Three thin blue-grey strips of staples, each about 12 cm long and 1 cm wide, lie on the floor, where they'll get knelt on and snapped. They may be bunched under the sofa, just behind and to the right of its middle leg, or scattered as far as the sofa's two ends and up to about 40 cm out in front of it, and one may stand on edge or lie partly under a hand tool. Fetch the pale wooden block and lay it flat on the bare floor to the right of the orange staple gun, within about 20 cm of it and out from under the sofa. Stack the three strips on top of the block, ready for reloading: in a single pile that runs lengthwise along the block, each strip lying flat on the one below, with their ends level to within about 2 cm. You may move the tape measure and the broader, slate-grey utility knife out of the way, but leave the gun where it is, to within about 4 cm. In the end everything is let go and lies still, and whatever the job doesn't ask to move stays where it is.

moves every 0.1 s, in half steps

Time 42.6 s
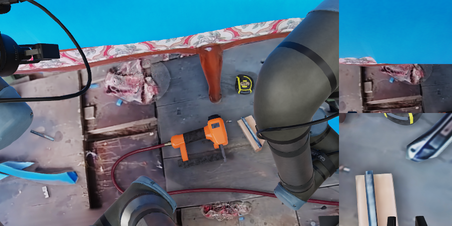C566 R532782350477592533594512532020 L403645344499587549600499504087

R599422474480522516500
R599422474480520516500
R597422476480520516500
R597420476480520516500
R597420476478522515500
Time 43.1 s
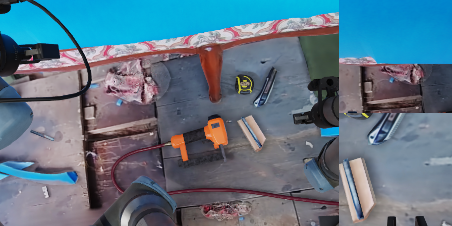C566 R555764344470593521595528513020 L403645344499587549600499504087

R599422474478522515500
R597420476480522516500
R560450485488514511500
R524476497496506504500
hold
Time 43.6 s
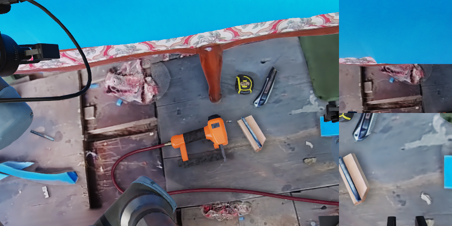C566 R569753340465593514593536498020 L403645344499587549600499504087

hold
hold
hold
L484512506499496499500
L440544517496488496500
L377592529493474490500
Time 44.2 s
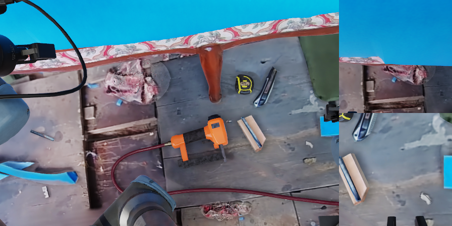C566 R569752341465593514594535498020 L396650346498588548600498509087

L318644526489462483500
L283688507488452478500
L270724475487446474500
L357648471492464483500
L368660448494460481500
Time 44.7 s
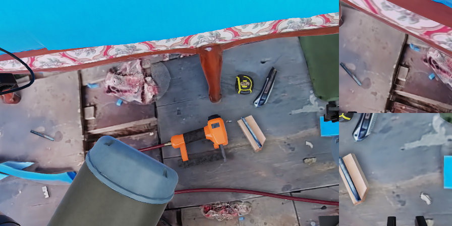C566 R569752341465593514594535498020 L353689345497592540589485542087

L367686418494454479500
L388664426494460481500
L418650417495464483500
L435654405495462483500
L433690377495454477500
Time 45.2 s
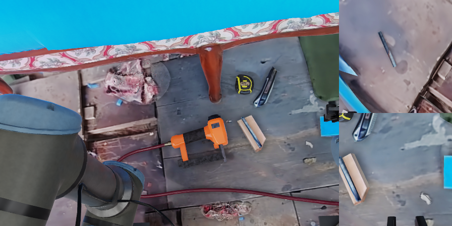C566 R569752341465593514594535498020 L330729325499594535567475570087

L467640405497464481500
L485586440499478487500
L495536474500490494500
L499508493
hold
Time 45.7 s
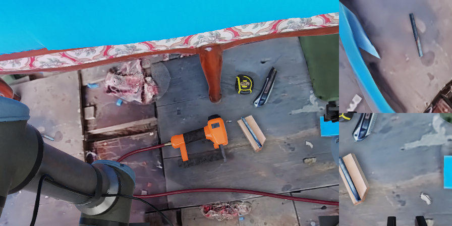C566 R569752341465593514594535498020 L327743314501594534555471578087

hold
hold
L498510507497498500460
L497520514497498500460
L496528520494498500460
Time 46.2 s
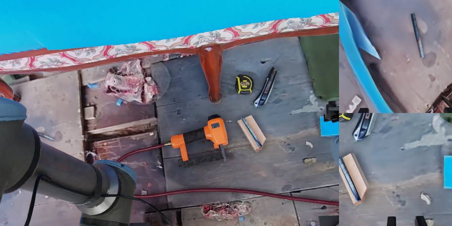C566 R569752341465593514594535498020 L327746316501594533554472579062

L495526521494498500460
L495524521494496500469
L495526521496496498476
L496526520496498498489
L498520515
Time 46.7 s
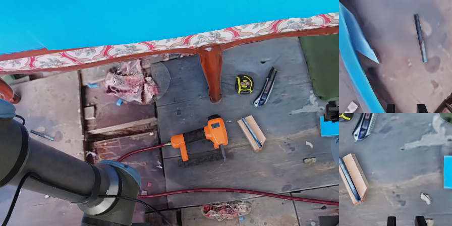C566 R569752341465593514594535498020 L326751320501596529553475581023

L497518514496498498500
L494520517494496500500
L495526521494496500500
L496526522494498500500
L496526520
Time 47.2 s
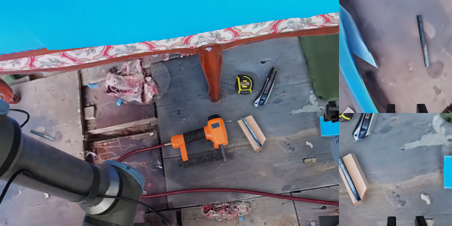C566 R569752341465593514594535498020 L325756324501597526551478583023

L495526521494498500500
L496526520
L496520517494498500500
L497520514
L496522517496496498500
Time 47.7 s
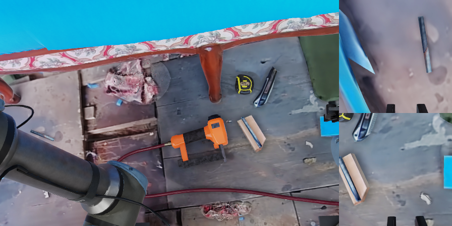C566 R569752341465593514594535498020 L324761328500597522549480585023

L496526520496496498500
L495526521494496500500
L495526521494498500500
L495526521494498500500
L495526521494498500500
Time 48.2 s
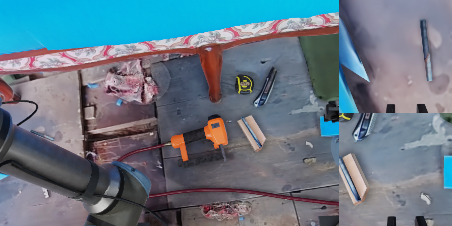C566 R569752341465593514594535498020 L323767332500598519547483587023

L497520514
L498520515496498498500
L496522517
L498528521494496500500
L496528520494496500500
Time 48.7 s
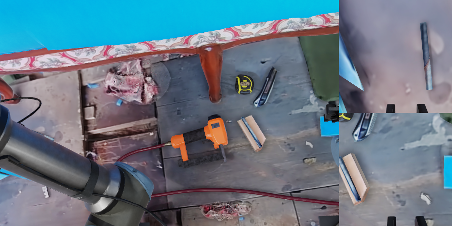C566 R569752341465593514594535498020 L322772336500599515545486588023

L496526520494496500500
L495526521496498498500
L498526521494498500500
L498520515
L498520515496498498500
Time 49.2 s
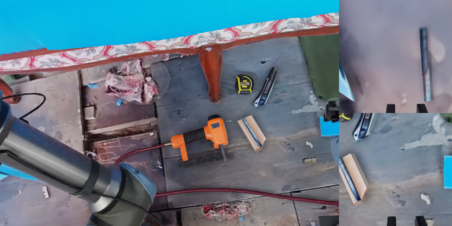C566 R569752341465593514594535498020 L322778340500599512544489589023

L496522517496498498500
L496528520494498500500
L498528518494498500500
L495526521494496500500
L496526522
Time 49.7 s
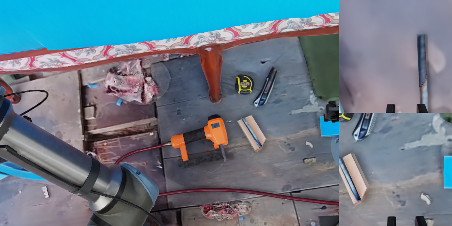C566 R569752341465593514594535498020 L320783345501600508542493591023

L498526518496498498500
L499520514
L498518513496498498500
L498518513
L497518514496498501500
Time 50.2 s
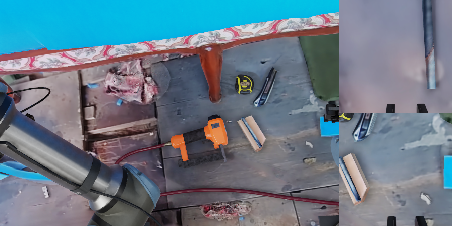C566 R569752341465593514594535498020 L320787348501600505540494591023

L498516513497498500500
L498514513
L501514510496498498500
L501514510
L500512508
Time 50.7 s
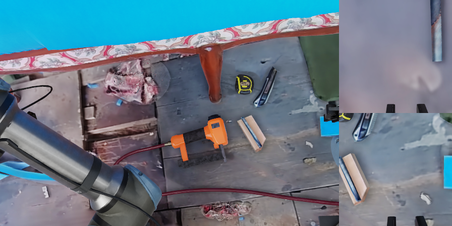C566 R569752341465593514594535498020 L319790350501600503539497592023

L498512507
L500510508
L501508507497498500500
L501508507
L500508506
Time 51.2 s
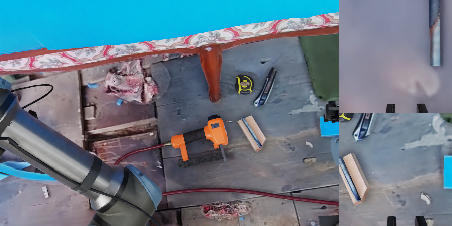C566 R569752341465593514594535498020 L319792351501600502538498592023

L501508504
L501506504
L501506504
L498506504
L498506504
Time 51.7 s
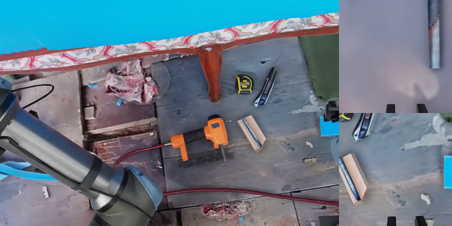C566 R569752341465593514594535498020 L319793352502600502538498592023

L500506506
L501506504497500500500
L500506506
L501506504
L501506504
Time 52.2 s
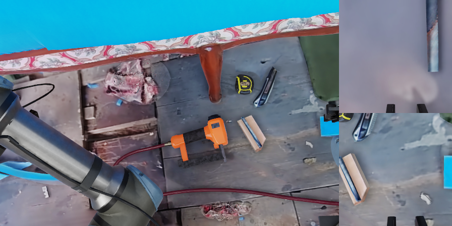C566 R569752341465593514594535498020 L319794353502600501538499592023

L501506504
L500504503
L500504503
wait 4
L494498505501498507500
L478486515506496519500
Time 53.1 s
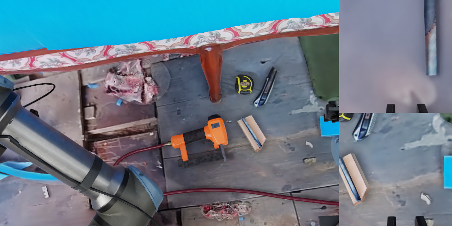C566 R569752341465593514594535498020 L318794354499600501538499593023

L469476523510494532500
L472472520510496529500
L485482511506498516500
L494492503
hold
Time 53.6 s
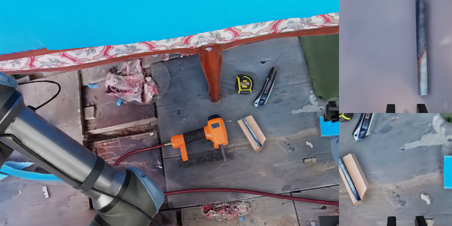C566 R569752341465593514594535498020 L314791357485599506536499593023

hold
hold
L490502507501500504500
L469510523506500516500
L444520543512498527500
L437526553516496535500
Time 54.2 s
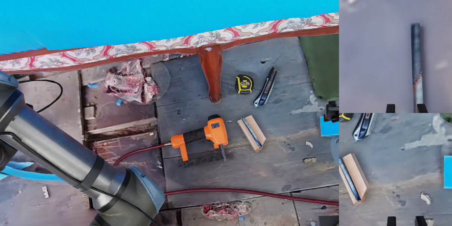C566 R569752341465593514594535498020 L307793362473596511535499594023

L443522550516496535500
L466514534512498525500
L485508516505500512500
L498504504
hold
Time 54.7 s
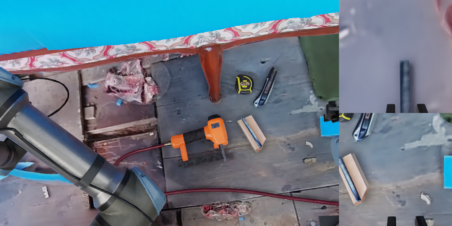C566 R569752341465593514594535498020 L300795368460590517534498594023

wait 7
L500502500
L500504500
L500506500
L499504501
L499504501
L499504501
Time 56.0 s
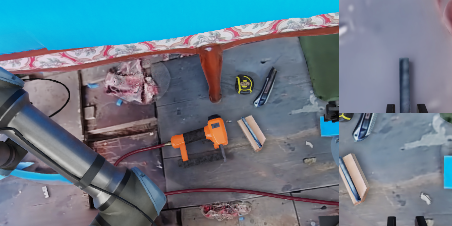C566 R569752341465593514594535498020 L301796368460590517534498594023

L500504500
L499504501
L499504501
L499506501
L500504500
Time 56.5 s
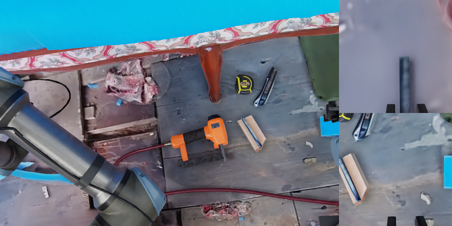C566 R569752341465593514594535498020 L301797368460590517534498594023

L500504500
L499504501
L500506500
L499506501
L500506500
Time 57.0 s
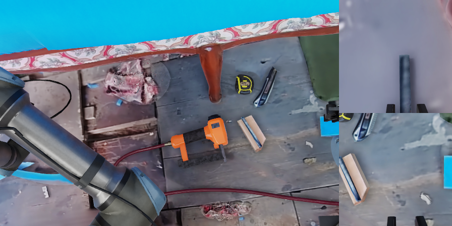C566 R569752341465593514594535498020 L300798368460590517534498594023

L499506501
L500500500
hold
L501498499
L500496500
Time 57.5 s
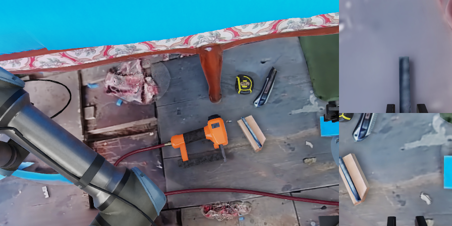C566 R569752341465593514594535498020 L300798368460590517534498594023

L500494500
L500494500
L499496501
hold
L499496501
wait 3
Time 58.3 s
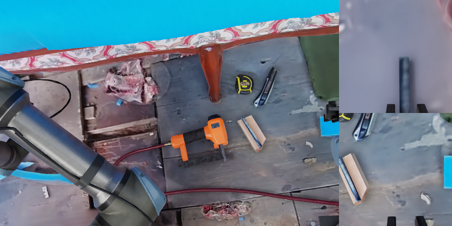C566 R569752341465593514594535498020 L300798368460590517534498594023

hold
L500500500501500501477
L500500500501500501477
L500500500500500500478
L501504499499500499493
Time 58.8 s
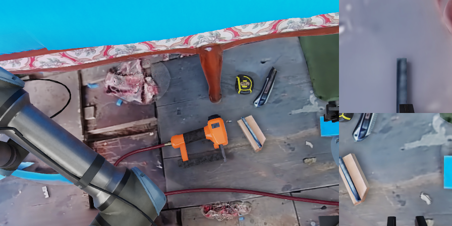C566 R569752341465593514594535498020 L300797368459590517534497594000

L500488497
L500472497
L518448472505508512500
L536434445512516522500
L550426424514522530500
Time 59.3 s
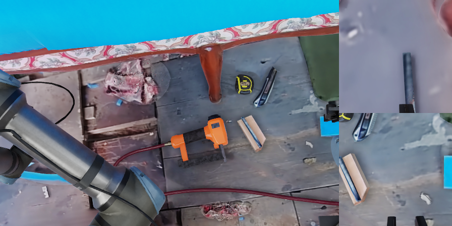C566 R569752341465593514594535498020 L305788362454585523540497591000

L547424427516522532500
L547426427516520532500
L548426426516520529500
L530452453509514519500
L511480482504506507500
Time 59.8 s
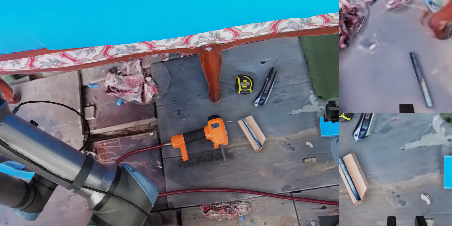C566 R569752341465593514594535498020 L314774347442571539554497584000

hold
hold
hold
hold
L499498499500500500523
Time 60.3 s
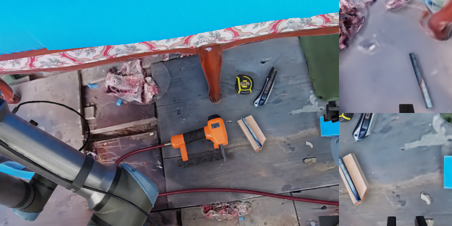C566 R569752341465593514594535498020 L314774348442572539554497584000

L499500499500500500523
L499500499500500500522
L500500500500500500509
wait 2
L497504503
L488518511497498494500
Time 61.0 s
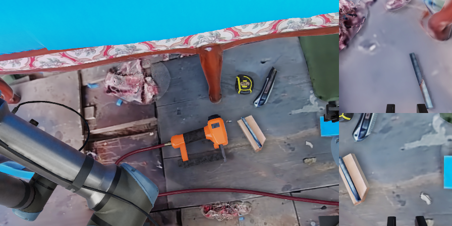C566 R569752341465593514594535498020 L314774348443572539554497584023

L478536523496494487500
L469552537495490483500
L463560545494488479500
L463564551492488477500
L462560554490486477500
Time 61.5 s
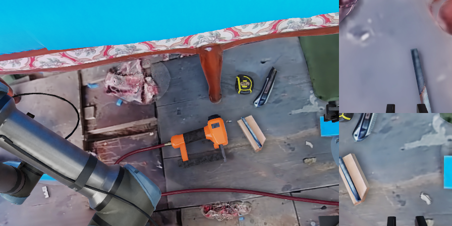C566 R569752341465593514594535498020 L306786357451582531546494589023

L467554552488486478500
L471544551487486480500
L477534543489488483500
L486524535492492488500
L492516521496496493500
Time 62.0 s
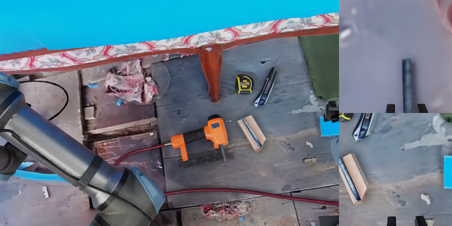C566 R569752341465593514594535498020 L300795366461590520537495593023

L498508510
hold
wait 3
L501502501
L501504501
L501504501
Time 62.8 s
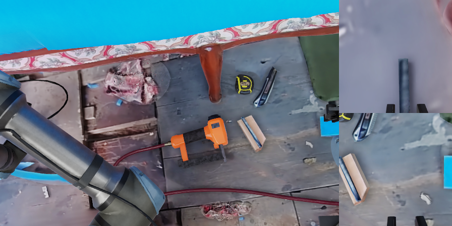C566 R569752341465593514594535498020 L300796367462590519536495593023

L501504501499498499500
L501504501
L500504500
L499504499
L499504499
